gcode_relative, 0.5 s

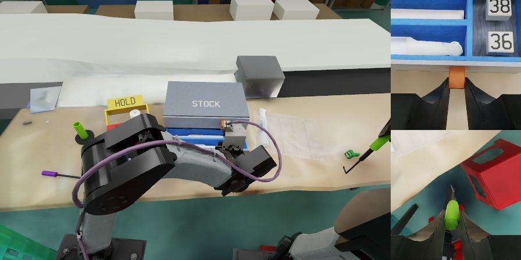R 222 -394 312, 43 -21 -87, -45 -89 -1, 17. L 298 -89 44, 85 8 -51, 9 -100 -1, 18. Camera -69 -6 628, 64 3 -77, 7 -100 2

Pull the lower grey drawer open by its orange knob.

T1 G91 G1 X0.0 Y0.0 Z0.0 A0.0 B0.0 C0.0 S0.0
T2 G91 G1 X-28.4 Y-1.6 Z0.0 A0.2 B0.3 C-0.3 S0.0
